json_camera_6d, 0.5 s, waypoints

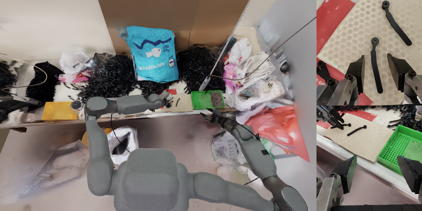R 322 40 1130, -48 -37 79, 81 -53 25, 59. L 92 -18 1285, 37 4 93, 66 69 -29, 31. Camera 1203, 2 -40 -92
{"right": {"position": [0.322, 0.040, 1.130], "rotation": [-0.328, -0.762, -0.558, 0.811, -0.530, 0.247], "gripper": 0.059}, "left": {"position": [0.092, -0.018, 1.285], "rotation": [0.651, -0.724, -0.229, 0.662, 0.689, -0.295], "gripper": 0.031}}

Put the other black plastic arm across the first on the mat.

{"right": {"position": [0.322, 0.040, 1.130], "rotation": [-0.328, -0.762, -0.558, 0.811, -0.530, 0.247], "gripper": 0.060}, "left": {"position": [0.091, -0.019, 1.285], "rotation": [0.653, -0.723, -0.227, 0.664, 0.690, -0.288], "gripper": 0.012}}
